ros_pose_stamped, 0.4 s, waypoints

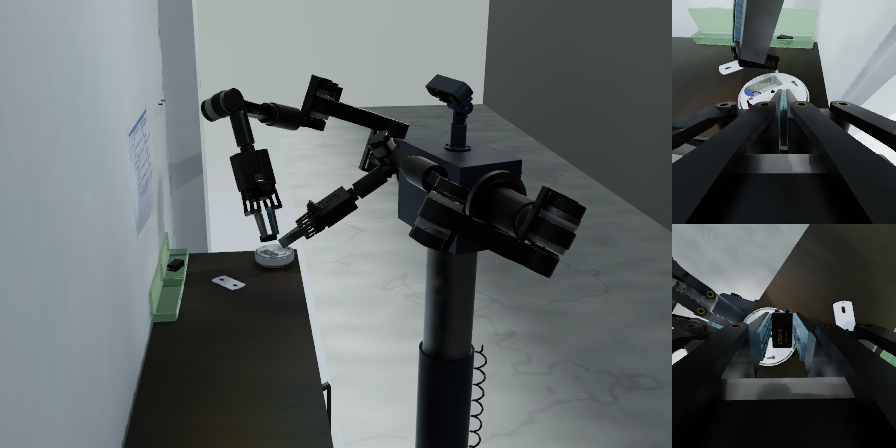R 537 -96 97, -9 44 -89, 96 26 3, 24. L 485 -119 52, 83 -15 -53, -18 -98 0, 0. Base. Head 0 40. Camera 1131 1670 793, -38 -86 -34, -91 40 0
right_pose: {position: {x: 0.5366, y: -0.0959, z: 0.0973}, orientation: {x: -0.587, y: -0.775, z: -0.154, w: 0.174}}
right_gripper: {position: 0.0244}
left_pose: {position: {x: 0.4848, y: -0.1189, z: 0.0519}, orientation: {x: 0.872, y: -0.080, z: 0.482, w: 0.043}}
left_gripper: {position: 0.0000}
base: {forward: 0.0000, left: 0.0000, turn_left: 0.000}
head: {pan: 0.000, tilt: 0.696}

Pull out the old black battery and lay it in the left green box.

right_pose: {position: {x: 0.5377, y: -0.0979, z: 0.1068}, orientation: {x: -0.592, y: -0.772, z: -0.160, w: 0.164}}
right_gripper: {position: 0.0134}
left_pose: {position: {x: 0.4823, y: -0.1173, z: 0.0522}, orientation: {x: 0.874, y: -0.079, z: 0.478, w: 0.041}}
base: {forward: 0.0000, left: 0.0000, turn_left: -0.002}
